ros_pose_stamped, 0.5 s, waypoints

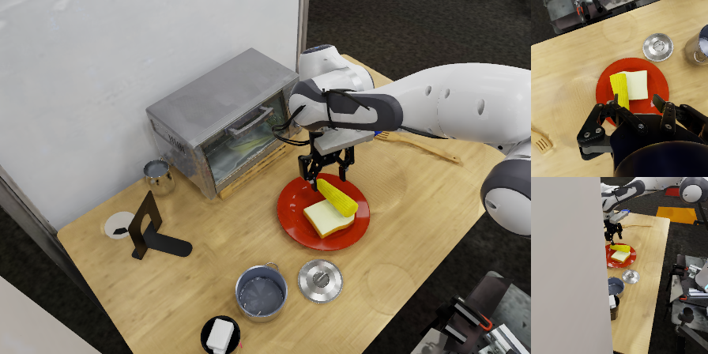R 593 -33 121, -36 12 -92, 33 94 -1, 78. Camera 262 486 902, 46 -42 -78, -67 -74 0
pose: {position: {x: 0.5929, y: -0.0333, z: 0.1208}, orientation: {x: -0.167, y: -0.966, z: -0.030, w: 0.193}}
gripper: {position: 0.0778}

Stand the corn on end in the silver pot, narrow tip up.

pose: {position: {x: 0.6178, y: -0.0623, z: 0.1107}, orientation: {x: -0.098, y: -0.969, z: -0.016, w: 0.224}}
